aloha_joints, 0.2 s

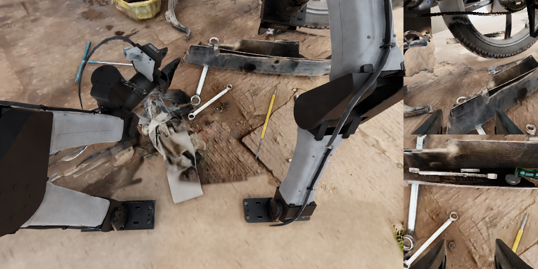R joints 3 128 146 -87 -2 10, 484 -206 248, 35 5 -93, -10 -99 -9, 40. L joints -12 99 33 70 28 8, 412 71 230, 77 -64 5, -63 -76 -16, 42. Camera 55 1 598, 33 -3 -94, -3 -100 2
[-0.207, 1.734, 0.576, 1.219, 0.487, 0.133, 0.43, 0.058, 2.241, 2.555, -1.520, -0.027, 0.176, 0.41]

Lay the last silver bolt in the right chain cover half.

[-0.207, 1.734, 0.576, 1.219, 0.487, 0.133, 0.43, 0.058, 2.253, 2.563, -1.521, -0.031, 0.182, 0.42]
